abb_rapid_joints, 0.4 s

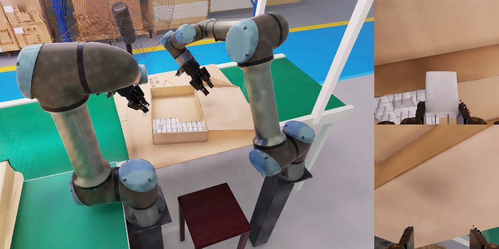R joints 107 -64 83 -68 -109 160, 429 -121 164, -49 -50 -71, 72 -70 0, 60. L joints 78 -88 122 -121 -126 -258, 411 195 150, -16 -56 -81, 93 -36 7, 33. Camera -547 330 906, 70 -24 -67, -32 -95 1
T_ROB_R: MoveAbsJ [107.4,-63.7,82.7,-67.8,-109.1,159.6], vmax, fine, tool0;
T_ROB_R: g_MoveTo 60.0;
T_ROB_L: MoveAbsJ [78.0,-88.0,122.1,-120.8,-126.0,-257.6], vmax, fine, tool0;
T_ROB_L: g_MoveTo 33.4;

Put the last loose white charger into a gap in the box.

T_ROB_R: g_MoveTo 60.1;
T_ROB_L: MoveAbsJ [73.0,-93.3,127.2,-117.2,-133.8,-272.2], vmax, fine, tool0;
T_ROB_L: g_MoveTo 0.2;
